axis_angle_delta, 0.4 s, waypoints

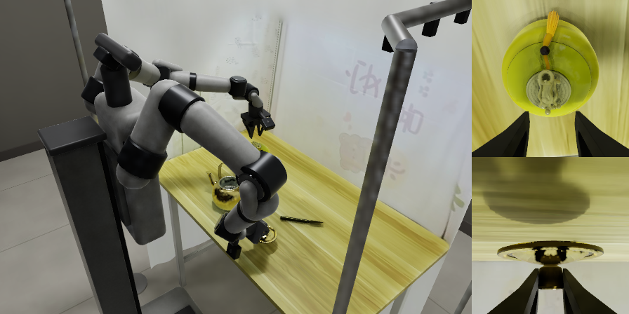R 309 -184 60, 74 5 -67, -6 100 0, 18. L 552 175 155, 0 -1 -100, -99 13 -1, 36. Camera -281 -845 945, 48 67 -56, 81 -59 0

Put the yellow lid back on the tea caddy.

right position: 0.0 0.0 0.0; gripper: 0.0
left position: 0.1 0.4 2.9; rotation: 0.35 -0.89 0.29 0.2; gripper: 3.8
